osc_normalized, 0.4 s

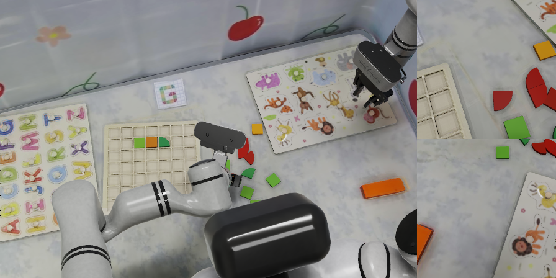R 374 -380 132, -6 16 -98, 94 35 0, 30. L 316 -42 41, 31 -20 -93, -54 -84 0, 35. Camera -47 97 1212, 36 -11 -93, -28 -96 0

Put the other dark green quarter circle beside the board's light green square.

[0.000, 0.000, 0.000, 0.000, 0.000, 0.000, 0.06, -0.114, -0.106, 0.003, -0.024, -0.022, -0.088, -0.13]
